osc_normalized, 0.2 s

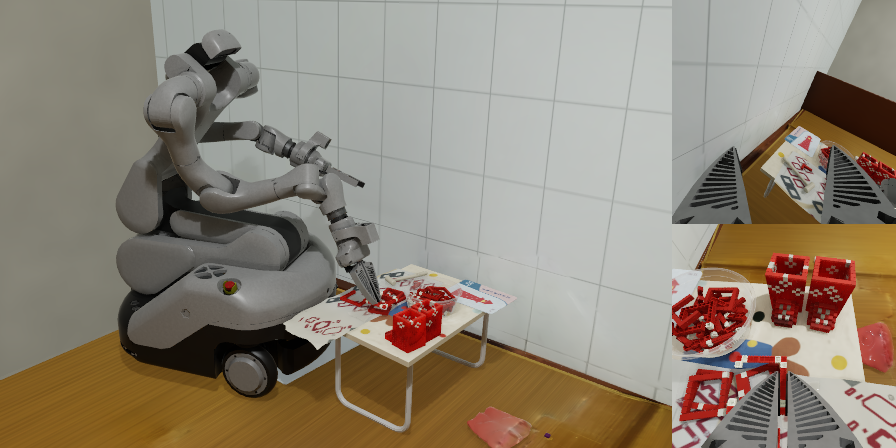R 519 -89 48, 49 -16 -86, -31 -95 0, 8. L 352 269 263, 93 0 -37, 13 -94 31, 119. Camera 976 -1670 868, -32 88 -34, 94 34 0

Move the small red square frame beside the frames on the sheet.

[-0.004, -0.003, -0.015, 0.000, 0.000, 0.000, 0.86, 0.000, 0.000, 0.000, 0.000, 0.000, 0.000, -0.98]
